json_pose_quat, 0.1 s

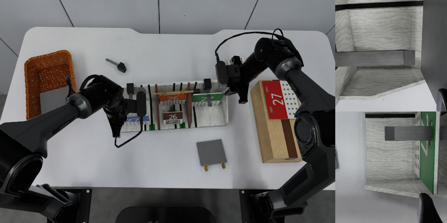R 364 -207 157, 1 25 -97, 100 6 3, 24. L 265 151 141, 8 1 -100, -99 -6 -9, 5. Camera -5 3 877, 37 -1 -93, 0 -100 1
{"right": {"position": [0.364, -0.207, 0.157], "rotation": [0.082, -0.679, -0.723, -0.096], "gripper": 0.024}, "left": {"position": [0.265, 0.151, 0.141], "rotation": [0.034, -0.729, 0.683, -0.026], "gripper": 0.005}}

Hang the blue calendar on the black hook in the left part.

{"left": {"position": [0.269, 0.152, 0.133], "rotation": [0.020, -0.732, 0.681, -0.011], "gripper": 0.000}}
